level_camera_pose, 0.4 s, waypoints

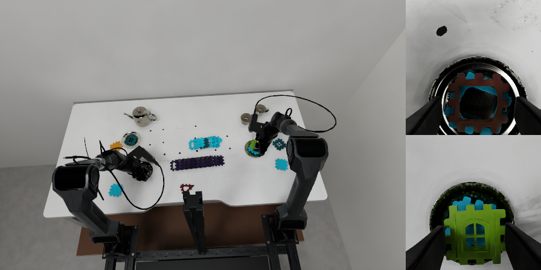R 224 976 537, -28 96 9, 29 0 96, 52. L -296 1001 426, 20 96 21, 74 -1 -68, 67. Camera 1024, -2 86 52, 100 2 0
R556744384472596509529500596052 L426750357520596521574499432067

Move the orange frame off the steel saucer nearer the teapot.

R556744384472596509529499596044 L426750357520596521573499432065
